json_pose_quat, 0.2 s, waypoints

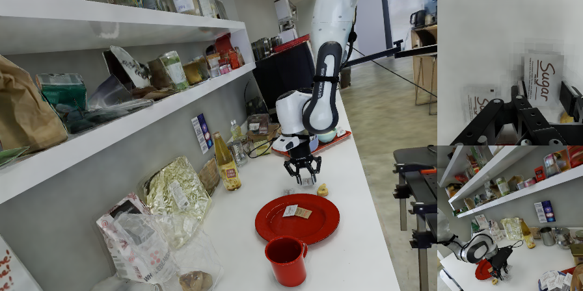R 491 -127 27, 0 -1 -100, -100 -6 0, 40. Camera 332 716 525, 47 -83 -29, -87 -38 -31
{"arm": {"position": [0.491, -0.127, 0.027], "rotation": [0.006, 0.727, -0.686, 0.003], "gripper": 0.040}}

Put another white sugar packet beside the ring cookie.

{"arm": {"position": [0.498, -0.127, 0.016], "rotation": [0.004, 0.730, -0.683, 0.001], "gripper": 0.021}}
